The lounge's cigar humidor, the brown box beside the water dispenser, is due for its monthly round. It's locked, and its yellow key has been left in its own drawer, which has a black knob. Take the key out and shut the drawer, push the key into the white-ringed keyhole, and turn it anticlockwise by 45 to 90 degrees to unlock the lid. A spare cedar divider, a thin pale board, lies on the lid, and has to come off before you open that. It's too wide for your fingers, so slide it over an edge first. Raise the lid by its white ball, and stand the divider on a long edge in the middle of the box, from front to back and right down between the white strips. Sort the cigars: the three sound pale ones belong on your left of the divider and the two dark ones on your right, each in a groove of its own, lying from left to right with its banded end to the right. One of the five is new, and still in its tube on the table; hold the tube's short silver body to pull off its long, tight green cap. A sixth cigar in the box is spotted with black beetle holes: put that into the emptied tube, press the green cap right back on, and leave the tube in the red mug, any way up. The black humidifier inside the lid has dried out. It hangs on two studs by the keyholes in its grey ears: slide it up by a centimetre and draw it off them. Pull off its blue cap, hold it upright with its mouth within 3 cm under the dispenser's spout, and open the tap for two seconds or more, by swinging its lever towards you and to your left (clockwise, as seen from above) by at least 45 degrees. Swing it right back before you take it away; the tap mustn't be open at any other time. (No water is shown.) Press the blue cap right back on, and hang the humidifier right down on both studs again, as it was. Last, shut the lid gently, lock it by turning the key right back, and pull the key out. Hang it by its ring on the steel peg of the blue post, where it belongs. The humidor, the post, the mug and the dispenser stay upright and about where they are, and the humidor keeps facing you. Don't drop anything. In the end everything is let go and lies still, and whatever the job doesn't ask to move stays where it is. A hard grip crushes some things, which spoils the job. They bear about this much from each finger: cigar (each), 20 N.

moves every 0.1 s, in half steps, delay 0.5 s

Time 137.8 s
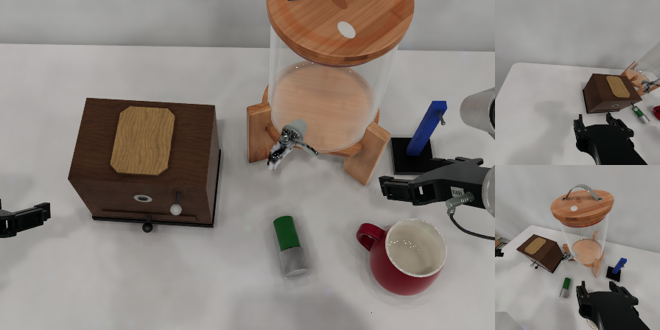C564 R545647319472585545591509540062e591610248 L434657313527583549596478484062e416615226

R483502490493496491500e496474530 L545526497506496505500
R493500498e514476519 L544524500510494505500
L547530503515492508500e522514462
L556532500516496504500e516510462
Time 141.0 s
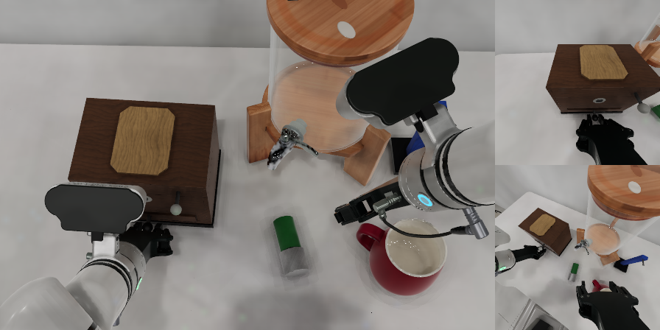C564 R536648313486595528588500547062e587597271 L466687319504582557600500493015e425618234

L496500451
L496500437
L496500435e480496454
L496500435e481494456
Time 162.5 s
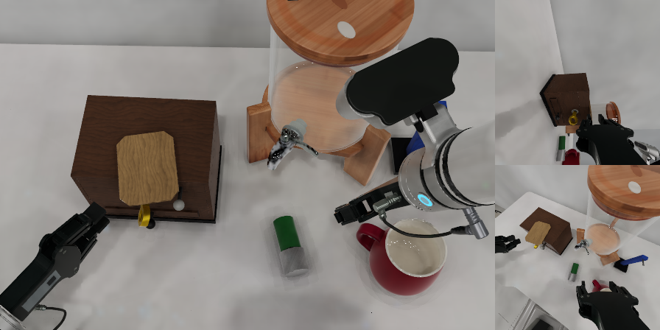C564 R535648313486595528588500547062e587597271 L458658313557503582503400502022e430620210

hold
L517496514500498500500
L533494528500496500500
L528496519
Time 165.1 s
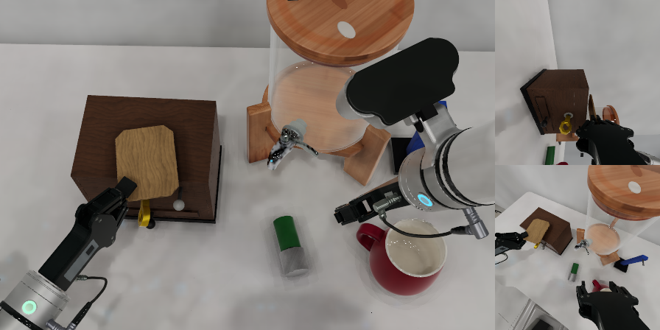C564 R535648313486595528588500547062e586597271 L466654322554499584500400499004e431620211

R440510503501502502473 L469472471498506513497
R421512502502500501482 L466480468496508522497
R424510503502502501500 L476490474495510526497
R430510501 L486492479496512524497
R430510503502502501500 L484492480496512524497e443466481
R426510504 L486490479495512526497
R428510502502500501500 L484490480497510526497
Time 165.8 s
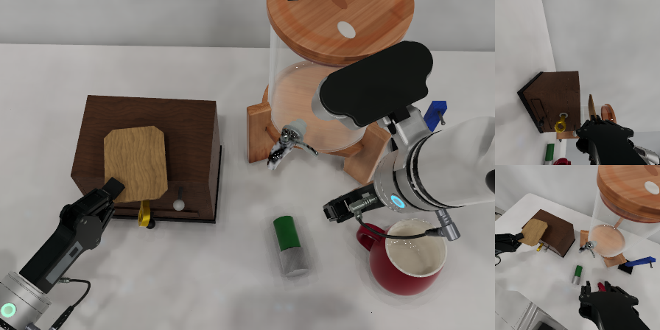C564 R525650314486595529590500544036e579598273 L462649318558506581510400501004e424617206

R428510502504502501500 L484492480497510526497
R425512501 L483492478495512526497
R427510500502500501500e452480516 L484490480497512526497
R430510503502502501500e455474517 L484490480497512526497
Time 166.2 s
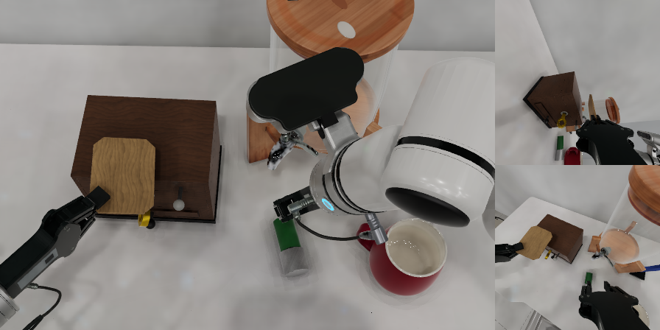C564 R513652314486594530590500543035e569599276 L460646315562517577524403502004e415611203

R428510504504502501500 L486488479496512528497
R432508503 L485488484497512526497
R434508500502500501500 L484486480498514530497
R434510502e450466508 L480484474495516535497
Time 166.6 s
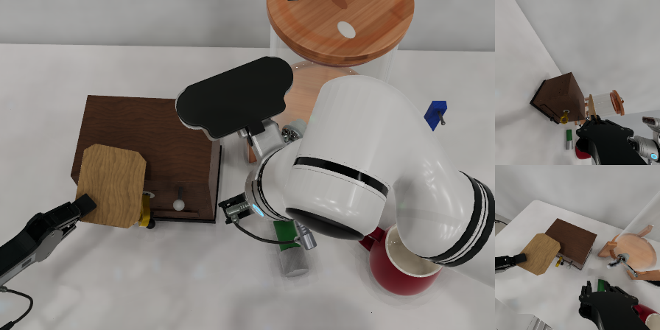C564 R499654315486594532592500540035e558598277 L457644311564529571540409502004e405602201

R456504498e473464514 L478480473496520538497
R485498500 L476482474496520538497
R504498505 L476482474496518538497
L476482474497518540497
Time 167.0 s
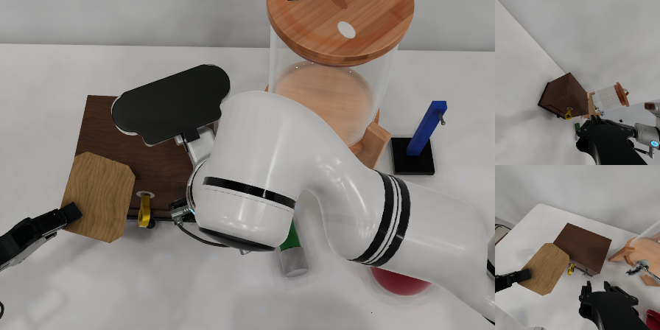C564 R484657316486593534593500538035e548593279 L454640306562545564558419500004e394587203

Re504476513 L474490482500514542497
Re505472517 L472498489504512543497
R501498504 L466514506512510540497
L462530519519510538497
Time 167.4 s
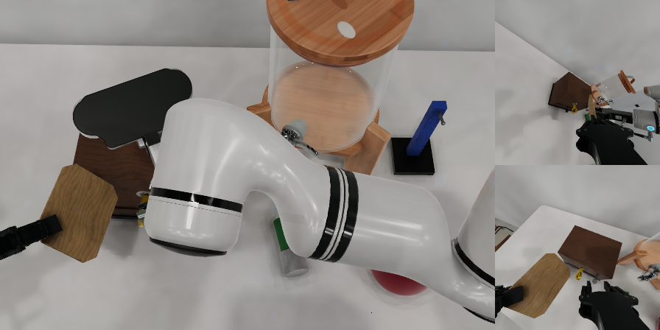C564 R481657316485593534592500539035e545589281 L451637301557560556574433496004e386571208

L468536526525508530497
Re503476512 L478534525523502521497
Re504472513 L483532520518498513497
R501498504 L493516510512498507497e515558473
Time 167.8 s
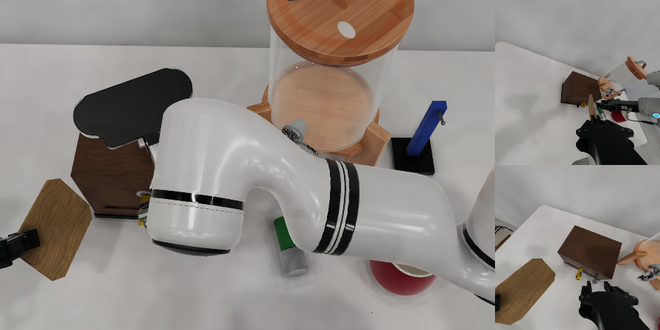C564 R481657316485593535592500539035e546587282 L445637299542573553589455491004e383557213

L491514507512496507497
L491514511515496510497
L490516509515494510497
Re501478510 L492514509513494509497
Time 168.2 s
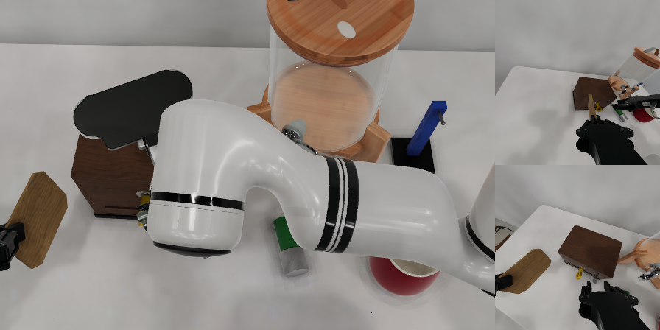C564 R481657316485593534592500539035e546586283 L440644304532571563595474482004e385568209

Re501476510 L497510503507496504497
L497510503508496506497
L491510507511494509497
L491514507511492509497
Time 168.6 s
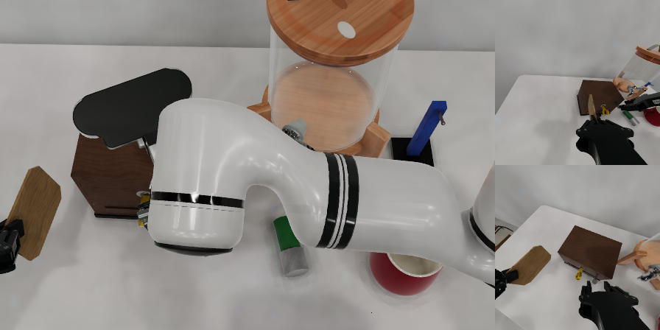C564 R481657316485593534592500539035e546584284 L438646306525566571597482482004e389579203

L493510504509492508497
L498506501503496503497e530528483
Re499486504
Re499488504
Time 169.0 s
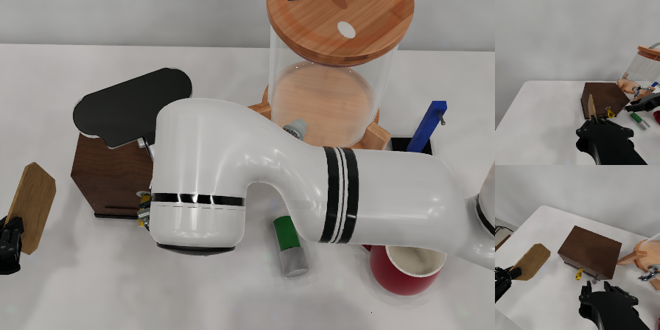C564 R481657316485593535592500539035e546582285 L437648307520562576598489484004e396588197

hold
hold
hold
hold
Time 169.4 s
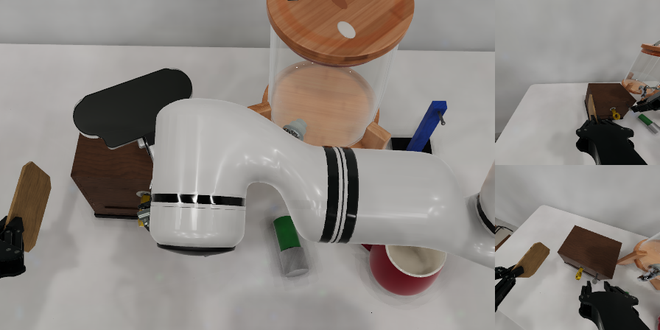C564 R481657316485593534592500539035e546581285 L436649307516560579599492486004e402594193

hold
R497518505500502500500
R495534510
R495544510
R495546510
R497528505500502500471
R499510498500502500471
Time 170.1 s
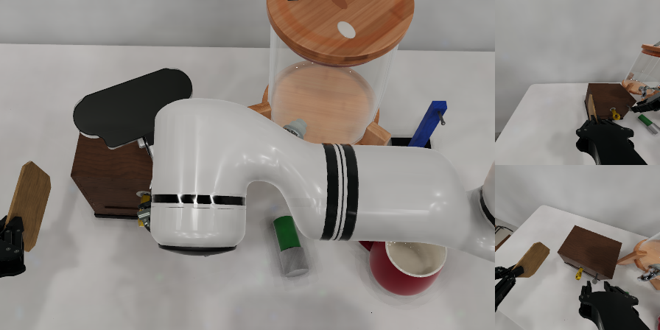C564 R481658317486593535592500538035e546581285 L436649307515560579599493486004e402595193

R499502496500500500482
R501502498499500498493
R501502498499500498493
R501502498500498500493
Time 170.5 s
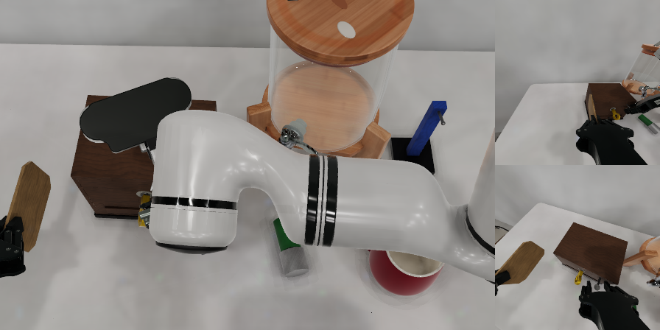C564 R480665319486593535593500537024e545583284 L436649307515560579599493486004e402595193

R502470506505502503490
R502438514512508505490e509466516
R503416530518510505490e505456517
R503412541518510505490
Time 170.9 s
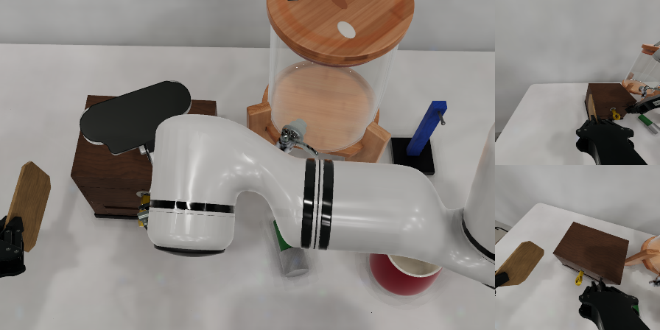C564 R479666319486593535593500537014e545583284 L436649307515560579599493486004e402595193

R503416555518512505490
R504422563518512505490
R505430576520512505490
R506436586521514507490
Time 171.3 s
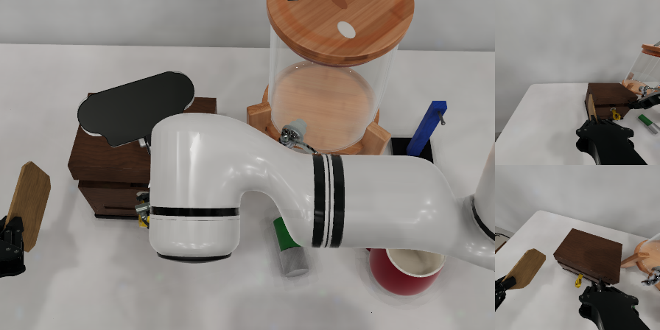C564 R480654322485589543595500532014e545578285 L436649307515560579599493486004e402595193

R506452588521514507490
R507466581518512505490
R504482559511510503490
R505490553509508502490
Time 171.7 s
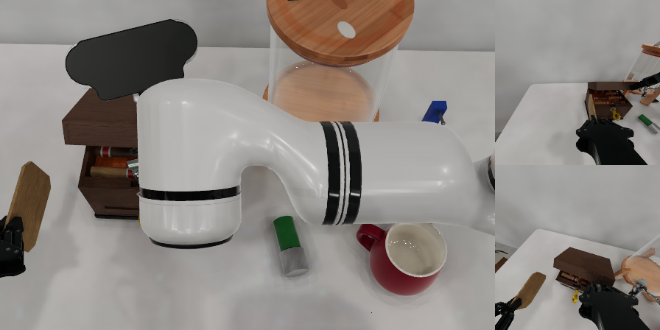C564 R480641332486584553596500527014e545573287 L436649307515560579599493486004e402595193

R504494549509506502490
R504498543509506502490
R504500528506504500490
R504502522504504501490
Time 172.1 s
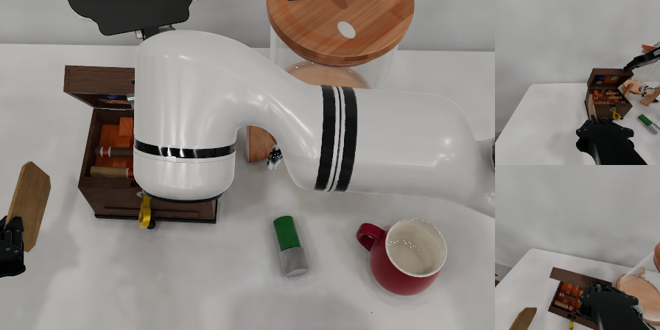C564 R481633347487576564598500519014e544570287 L436649307515560579599493486004e402595193

R502502522502504501490
R504502522502504501490
R503502518502504501490
R504502513
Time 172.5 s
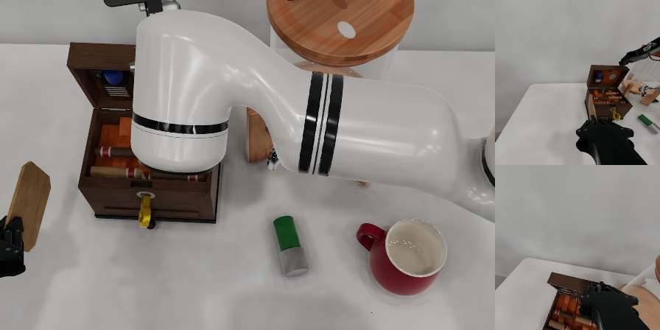C564 R481632356489572569599500516014e543570287 L436649307515560579599493486004e402595193

R504502513502504501490
R502502516
R502504516504504501490
R503502510
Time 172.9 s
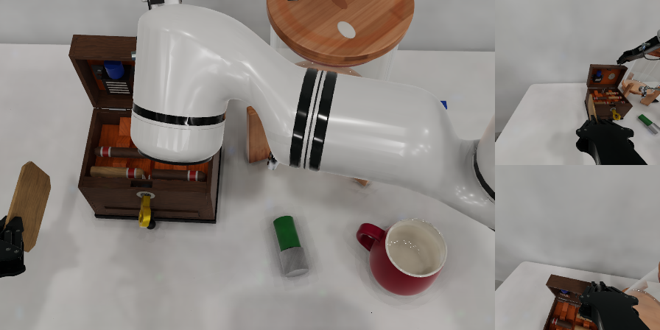C564 R482632360490570570599500514014e542571287 L436649307515560579599493486004e402595193

R503502503500502500517
R502502501500500500517
R502502501500500500514
hold
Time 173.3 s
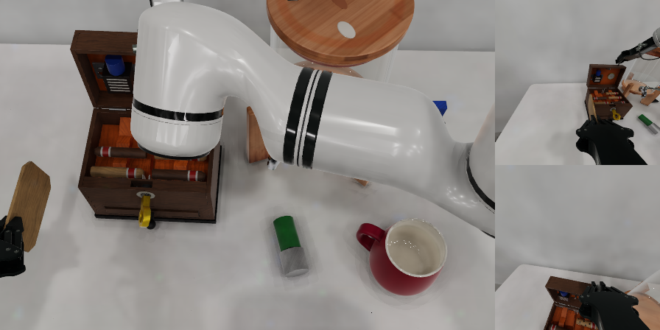C564 R482633362490569572599500513014e541571286 L436649307515560579599493486004e402595193

hold
hold
hold
hold
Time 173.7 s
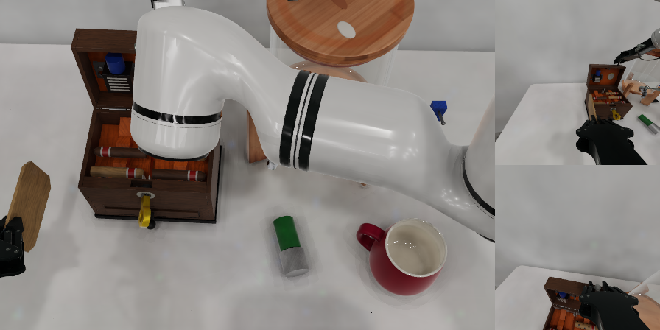C564 R482633363491569572599500513029e541571286 L436649307515560579599493486004e402595193

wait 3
R503484474 L521496517502500499497
R508470450500496500500 L545492533503502497497
R507476460499494498500 L544488529505504496497
R518504462499488498500 L542488530505502496497
R522526446498480499500 L548492536
R530538437495478497500 L561486545506502498497
R531536441497480497500 L550488536506496505497e574564535
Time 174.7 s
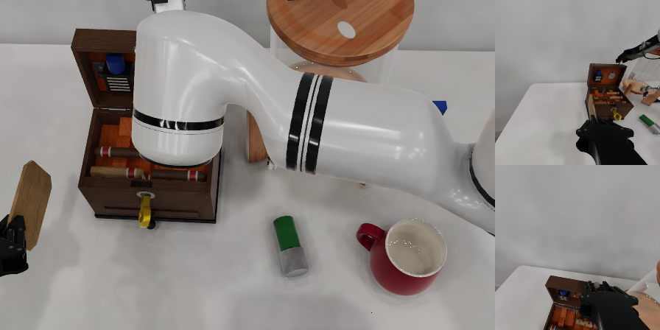C564 R483630357489569572599500514029e545571287 L440649311516559579599492486004e405600196

R528534440497478497500 L536492525505488509497e596564522
R528536440498476499500e568536489 L533492522504484507497
R517522466498486499500e543528490 L521490515503490503497
R519526463498488499500 L513494509497490505497
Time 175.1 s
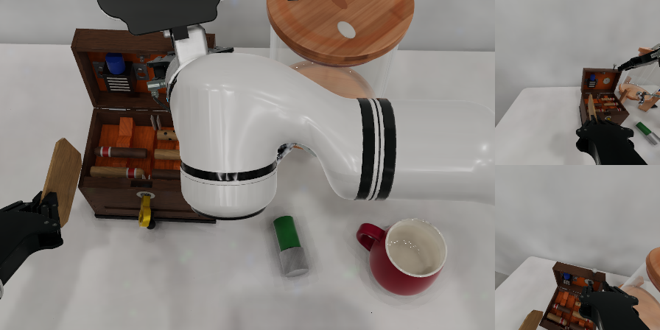C564 R486634346480570569596500527029e556574288 L448647317515557581599493486004e414609203

R519526449498482499500 L506498507491488511497e529520556
R527538436495476497500 L515494508491488511497e530520575
R527536440498476499500 L517490514491498505497
R526538438498478499500 L523494514490508495497
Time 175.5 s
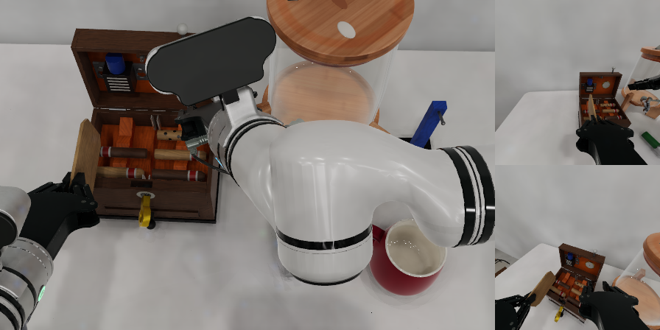C564 R491639337472571565592499540029e568578287 L453647321505557582600499495004e426618210

R526536438498478499500 L518496513489512491497e454486565
R522530448498480499500e554520470 L532500524494508495497e464486571
R519524459498484499500e544518471 L536498538
R513520467498490501500 L542500536
